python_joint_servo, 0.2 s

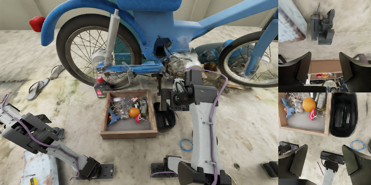R joints -7 73 96 -84 -19 -5, 233 -183 312, 49 26 -83, 11 -96 -24, 87. L joints 62 120 106 -76 8 -41, 217 517 119, 12 -7 -99, 97 24 10, 70. Camera -91 -12 820, 64 -4 -76, -2 -100 3
right.servo_j([-0.123, 1.273, 1.677, -1.467, -0.327, -0.090])
right.gripper.move(0.087)
left.servo_j([1.081, 2.098, 1.842, -1.318, 0.138, -0.719])
left.gripper.move(0.070)

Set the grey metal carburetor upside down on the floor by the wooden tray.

right.servo_j([-0.123, 1.273, 1.678, -1.467, -0.327, -0.090])
left.servo_j([1.073, 2.107, 1.838, -1.307, 0.144, -0.692])
